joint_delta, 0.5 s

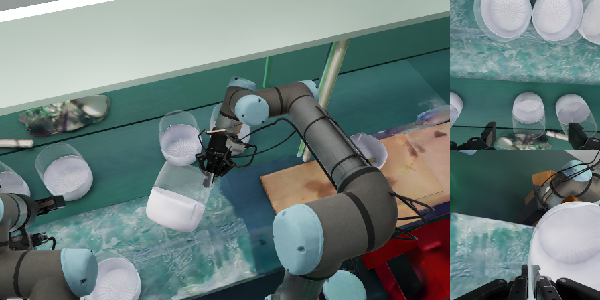R joints 88 -83 94 -69 -61 -11, 406 -57 272, -45 51 -73, 12 85 51, 7. L joints 73 -125 111 -103 -82 -16, 379 371 432, 47 1 -88, -3 100 0, 88. Camera -124 72 1239, 53 -18 -82, -33 -95 0

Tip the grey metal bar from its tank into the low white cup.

R624712274266329472493
